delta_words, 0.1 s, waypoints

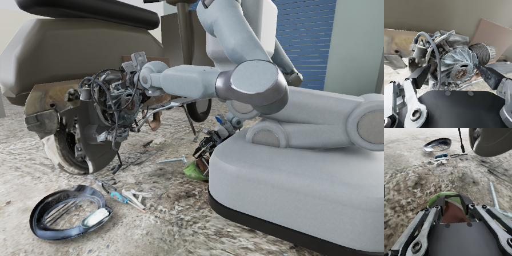R 18 447 1087, -73 59 -36, -49 -8 87, 37. L -297 79 962, -62 17 76, 74 -20 65, 101. Camera 551, 0 26 96, 100 1 0

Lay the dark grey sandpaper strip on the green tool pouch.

R left 6 down 13 near 2 tipaway 0 close 11 L right 0 tipnear 1 open 1
